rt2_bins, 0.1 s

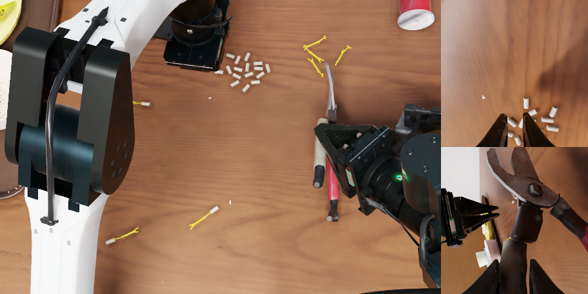R 309 -34 82, 65 66 -38, -31 -23 -92, 20. L 434 127 49, -1 0 -100, 99 -14 -1, 10. Camera -8 -1 868, 36 11 -93, 6 -99 -10

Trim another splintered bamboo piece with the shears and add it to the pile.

0 128 128 128 128 128 128 255 121 137 129 128 128 128 199
